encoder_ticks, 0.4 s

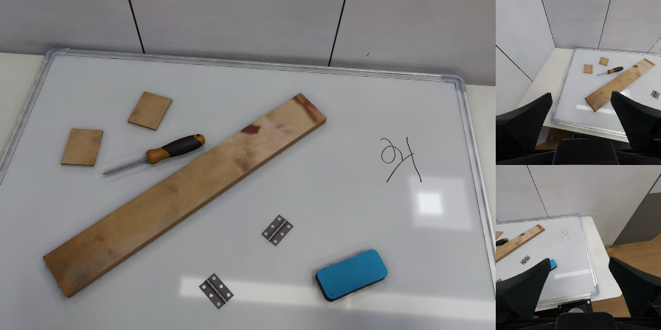R joints 1 -1 -29 -8 65 8, 105 -339 265, 84 -13 -53, -16 -99 -1, 100. L joints -1 0 -28 9 66 -10, 107 339 260, 83 11 -55, 14 -99 3, 100. Camera 10 -23 704, 49 3 -87, 6 -100 0
2061,2037,1720,1954,2782,2142,100,2037,2043,1725,2148,2795,1937,100

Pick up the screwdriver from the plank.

2052,2129,1688,2006,2747,2156,100,2039,2111,1704,2116,2777,1997,100
